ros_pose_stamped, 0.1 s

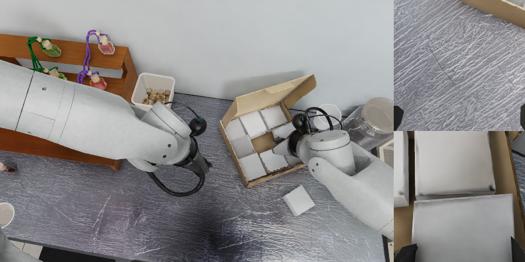R 472 -198 53, 53 13 -84, 40 -91 11, 59. L 340 59 140, 25 -18 -95, -58 -82 0, 82. Camera 106 9 815, 40 7 -91, 17 -99 0
right_pose: {position: {x: 0.4716, y: -0.1985, z: 0.0529}, orientation: {x: -0.935, y: -0.213, z: -0.282, w: 0.006}}
right_gripper: {position: 0.0594}
left_pose: {position: {x: 0.3401, y: 0.0591, z: 0.1399}, orientation: {x: 0.942, y: -0.299, z: 0.146, w: 0.047}}
left_gripper: {position: 0.0815}

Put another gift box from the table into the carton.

right_pose: {position: {x: 0.4776, y: -0.1963, z: 0.0508}, orientation: {x: -0.945, y: -0.229, z: -0.233, w: -0.026}}
right_gripper: {position: 0.0554}
left_pose: {position: {x: 0.3400, y: 0.0591, z: 0.1397}, orientation: {x: 0.942, y: -0.299, z: 0.146, w: 0.047}}
left_gripper: {position: 0.0821}
